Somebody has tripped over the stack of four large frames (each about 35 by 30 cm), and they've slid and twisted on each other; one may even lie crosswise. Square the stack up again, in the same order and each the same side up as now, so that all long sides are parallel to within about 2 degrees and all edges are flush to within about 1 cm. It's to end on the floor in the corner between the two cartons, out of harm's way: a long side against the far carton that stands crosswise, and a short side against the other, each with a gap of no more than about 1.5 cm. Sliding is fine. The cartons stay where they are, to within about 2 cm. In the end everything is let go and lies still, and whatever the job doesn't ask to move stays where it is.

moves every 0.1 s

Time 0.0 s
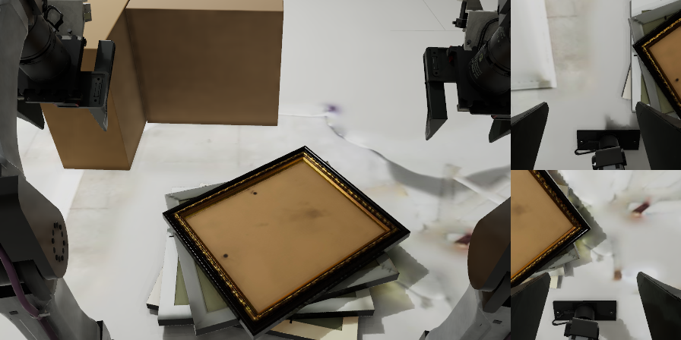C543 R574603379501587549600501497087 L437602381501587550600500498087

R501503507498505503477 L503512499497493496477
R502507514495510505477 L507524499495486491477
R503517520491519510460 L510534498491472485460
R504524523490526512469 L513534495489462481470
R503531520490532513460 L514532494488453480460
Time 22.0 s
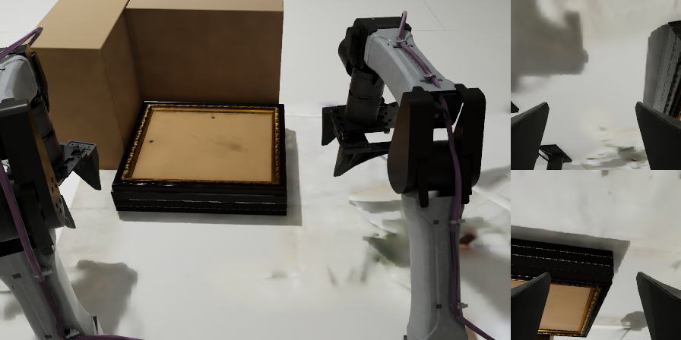C543 R540649415499600501515501401086 L429645379500600499521501598086

R503492495
R503492496
R503491496
R503491496
R503491496
R503491497
R503491497
R503491497
R502491497
R503491497
R503491497
R503491497
R503491497
R503491497
R502492497
R502494497
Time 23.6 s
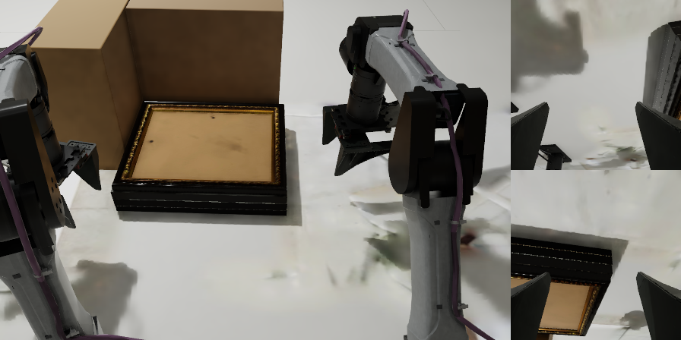C543 R541648415499600502515502401086 L429645379500600499521501598086

R502495497
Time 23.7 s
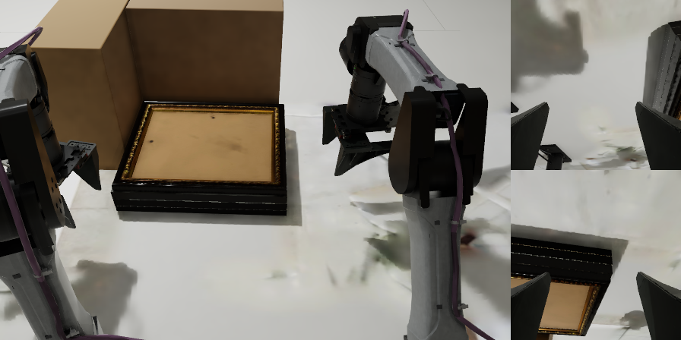C543 R541648415499600502515502401086 L429645379500600499521501598086

done
